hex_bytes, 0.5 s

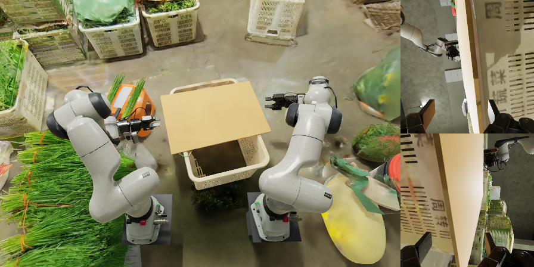R 413 1189 834, -98 20 8, -20 -98 1, 76. L -233 1179 692, 96 13 25, -15 99 8, 76. Camera 1205, 0 89 46, 100 0 0

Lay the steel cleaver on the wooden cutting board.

804ABB696B0680F80223674C6F17366DA7D7B2021D
